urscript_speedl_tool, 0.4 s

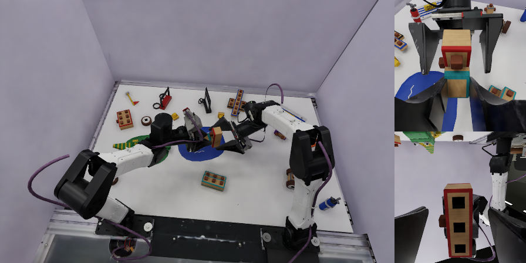R 95 705 444, -83 50 -24, 25 -6 -97, 85. L 59 689 433, 96 14 24, 24 -1 -97, 31. Camera 882, 2 83 56, 100 -3 0

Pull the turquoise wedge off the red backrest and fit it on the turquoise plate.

speedl(in_tool([0.001, 0.000, 0.000, 0.00, 0.00, 0.00]), a=5) # right
rq_move(18) # right
speedl(in_tool([-0.002, 0.001, 0.000, 0.00, 0.00, -0.02]), a=5) # left
rq_move(255) # left
